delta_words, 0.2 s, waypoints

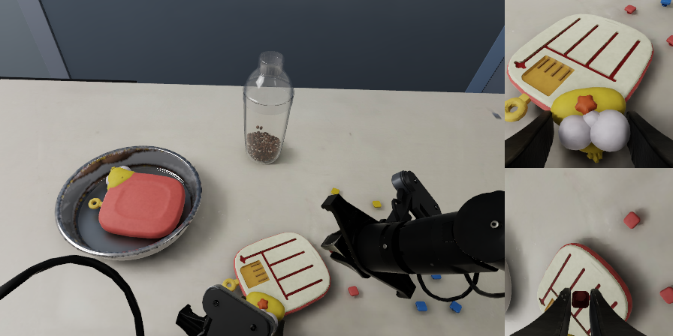R 137 430 250, -41 80 44, 67 59 -44, 12. L 30 486 169, 43 54 72, 86 1 -52, 57. Camera 509, 3 73 68, 100 -4 0

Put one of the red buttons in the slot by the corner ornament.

R left 3 down 3 near 6 tipnear 5 cw 1 tipleft 2 close 12 L right 0 tipaway 0 close 41
